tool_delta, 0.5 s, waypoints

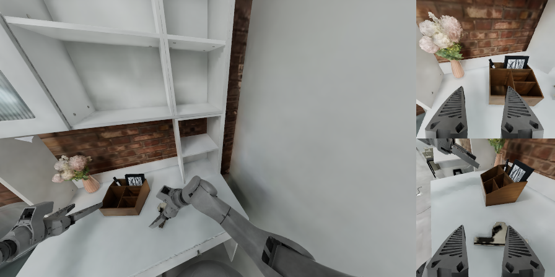R -254 644 341, -66 74 11, 16 0 99, 119. L -596 579 338, -5 53 84, 100 0 6, 119. Base. Camera 716, 0 49 87, 100 -1 0

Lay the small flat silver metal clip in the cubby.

R500500500500500500500 L500500500500500500499 B525501489
